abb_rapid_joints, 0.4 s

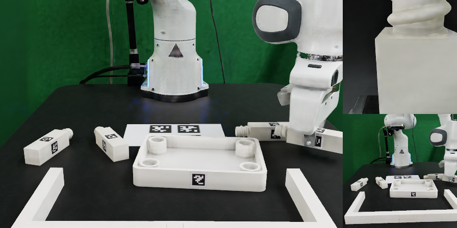R joints 21 26 5 -139 -12 166 27, 422 221 39, 0 0 -100, -81 59 -1, 30. Camera 1109 -85 315, -95 6 -31, 7 100 0
MoveAbsJ [21.1,26.4,4.6,-139.0,-12.0,165.6,27.3], vmax, fine, tool0;
g_MoveTo 29.9;

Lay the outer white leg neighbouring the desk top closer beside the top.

MoveAbsJ [19.1,23.6,2.5,-138.2,-4.3,162.2,37.9], vmax, fine, tool0;
g_MoveTo 0.0;
